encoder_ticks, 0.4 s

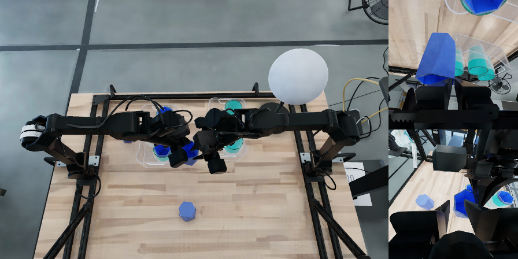R joints -4 102 91 -36 -11 -14, -2 19 242, -15 70 -70, 97 25 4, 27. L joints 5 89 75 -35 -4 -9, 49 45 221, 13 -65 -75, 97 24 -4, 3. Camera -285 20 1018, 43 0 -90, -1 -100 -1
2005,3205,3081,1639,1919,1886,27,2110,3059,2898,1652,2003,1951,3

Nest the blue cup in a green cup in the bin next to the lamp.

2012,3246,3087,1673,1925,1891,15,2109,3059,2898,1652,2003,1951,0
